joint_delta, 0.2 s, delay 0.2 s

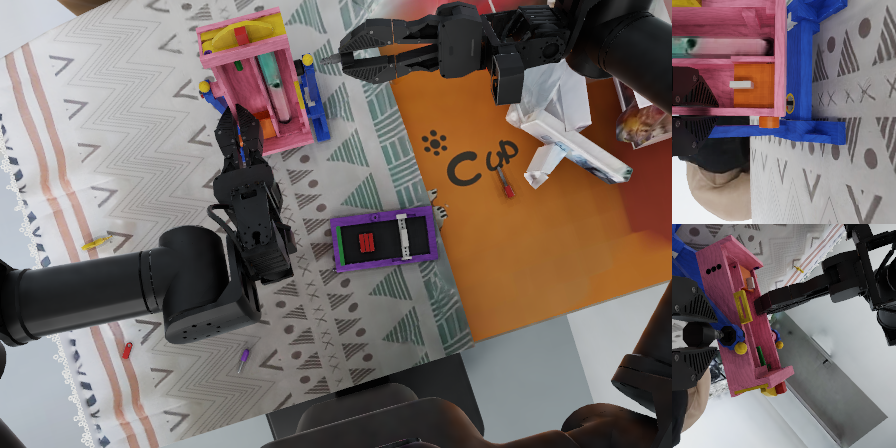R joints -82 -53 128 -58 -33 -75 10, 485 -150 187, 22 96 -18, 70 -3 71, 24. L joints -80 35 -109 -126 -84 14 -89, 465 34 139, 87 -4 -49, 5 100 0, 7. Camera 271 -55 808, -1 -1 -100, -31 -95 1

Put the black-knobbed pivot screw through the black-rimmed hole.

R481487501451519544484476 L500500500500500500500493
